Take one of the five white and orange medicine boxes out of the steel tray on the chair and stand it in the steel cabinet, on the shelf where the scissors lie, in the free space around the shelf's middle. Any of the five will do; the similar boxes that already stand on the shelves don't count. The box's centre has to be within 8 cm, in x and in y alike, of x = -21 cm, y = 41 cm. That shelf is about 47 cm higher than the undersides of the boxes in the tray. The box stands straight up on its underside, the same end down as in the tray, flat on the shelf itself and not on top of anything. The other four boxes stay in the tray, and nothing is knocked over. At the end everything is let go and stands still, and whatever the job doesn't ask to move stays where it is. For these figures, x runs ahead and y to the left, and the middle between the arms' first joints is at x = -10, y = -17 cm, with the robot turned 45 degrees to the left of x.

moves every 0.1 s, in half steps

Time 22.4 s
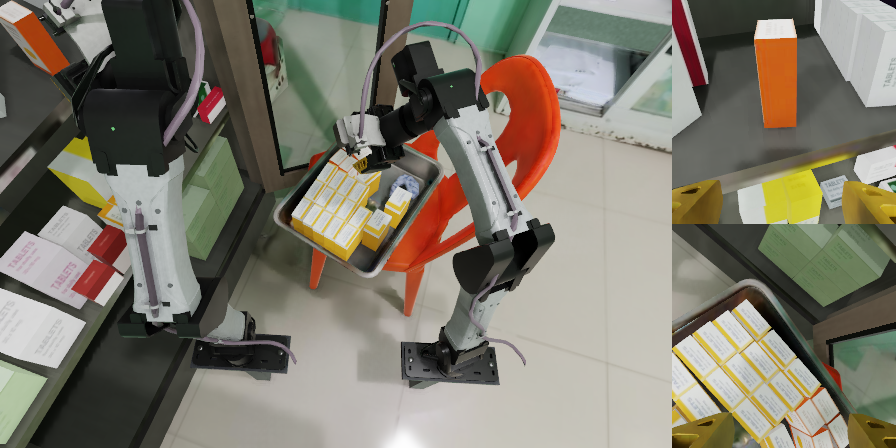C562 R512649368436576516473460587051 L419590358421525557559502581051

L500496494
L501496496
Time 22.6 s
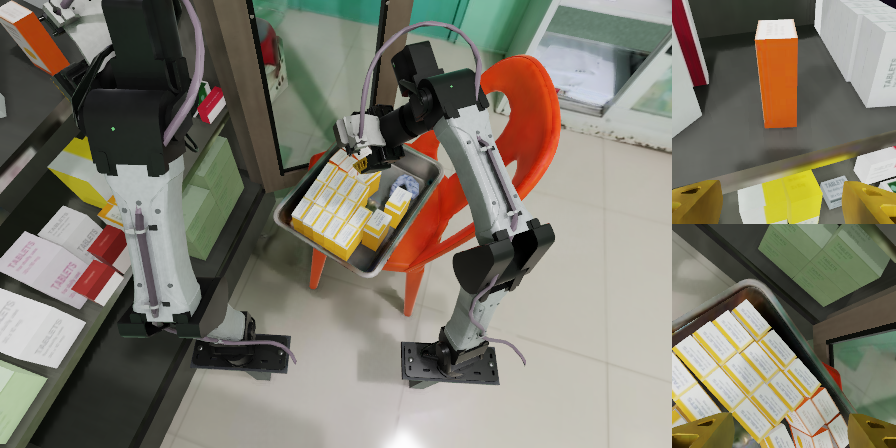C562 R512649368436576516473460587051 L419590358421525557559501581051

L501496496
hold
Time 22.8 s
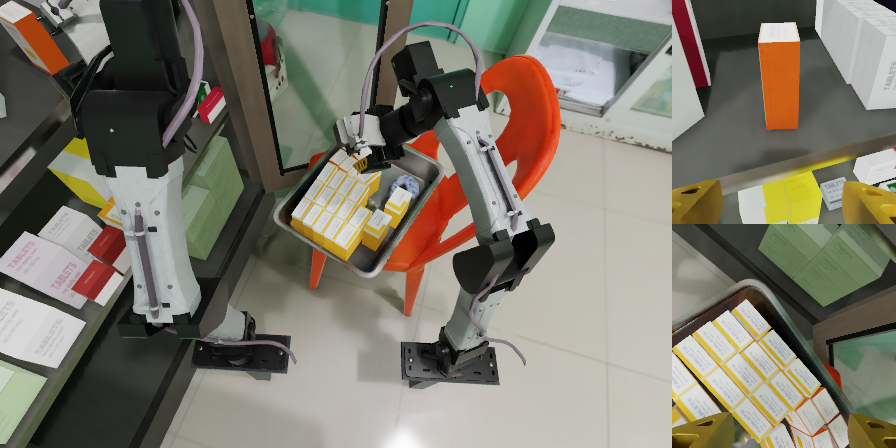C562 R512649368436576516473460587051 L419590358421524557559501581051

hold
hold
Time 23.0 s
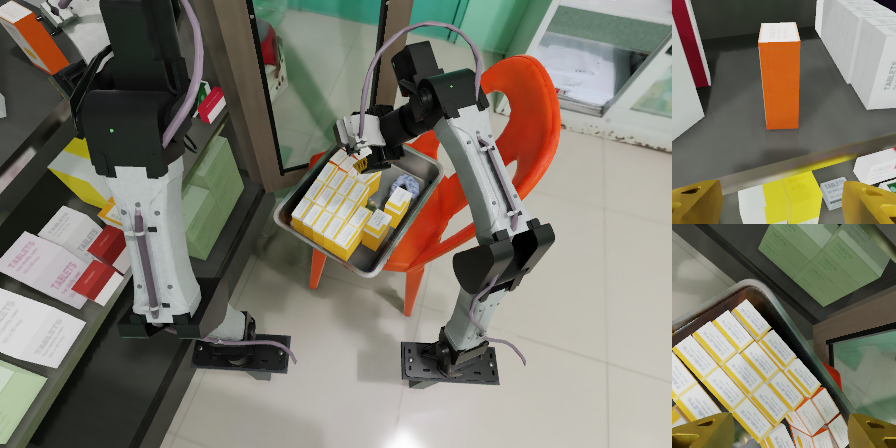C562 R512649368436576516473460587051 L419590358421525557559501581051

hold
hold
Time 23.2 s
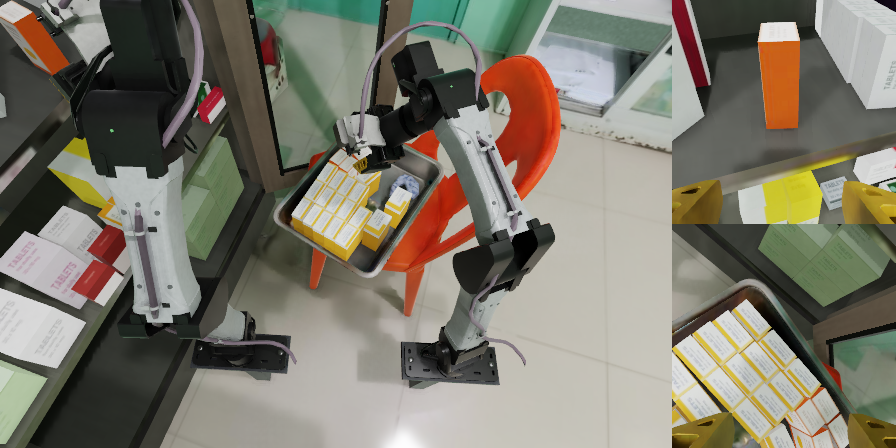C562 R512649368436576516473460587051 L419590358421525557559501581051

hold
hold
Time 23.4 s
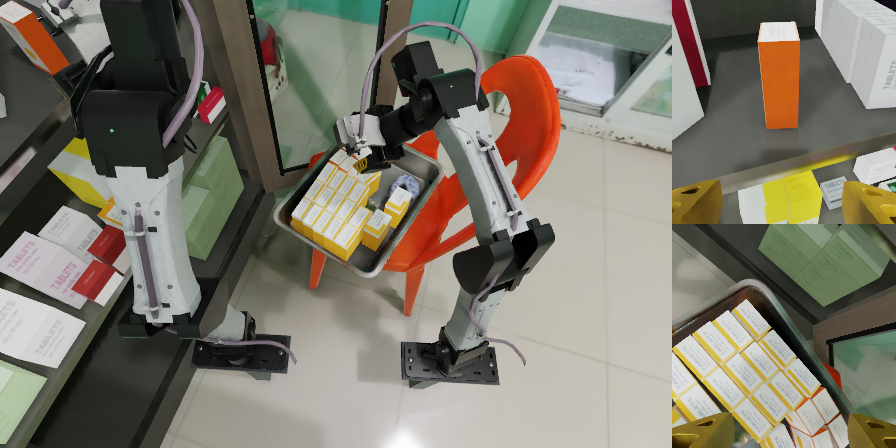C562 R512649368436576516473460587051 L419590358421525557559501581051

hold
hold
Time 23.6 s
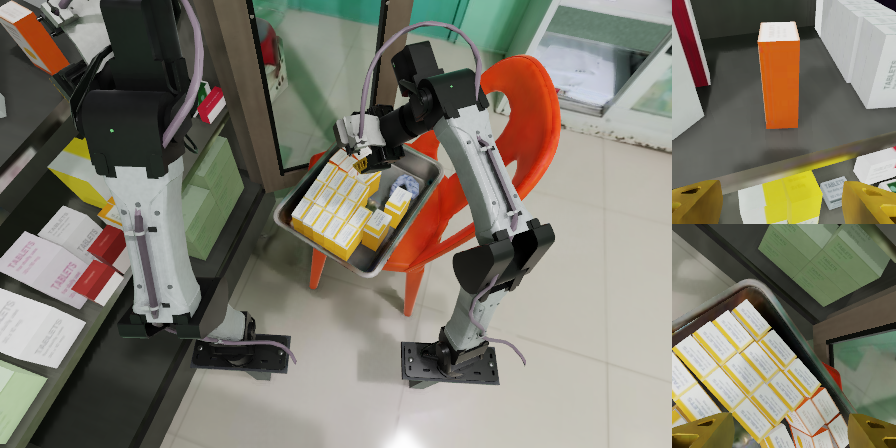C562 R512649368436576516473460587051 L419590358421525557559501581051

hold
hold
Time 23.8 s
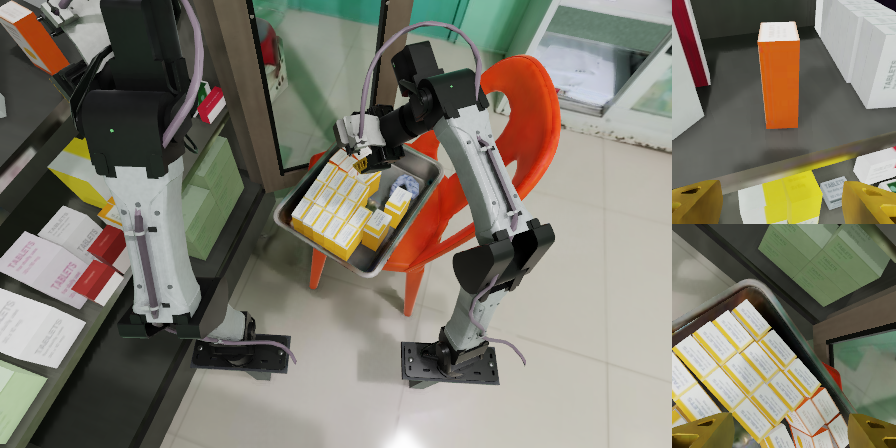C562 R512649368436576516473460587051 L419590358421525557559501581051

hold
hold
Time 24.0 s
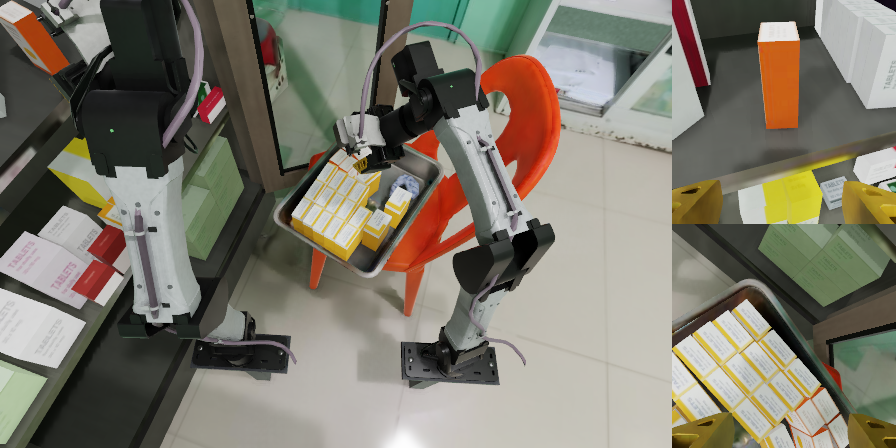C562 R512649368436576516473460587051 L419590358421525557559501581051

done
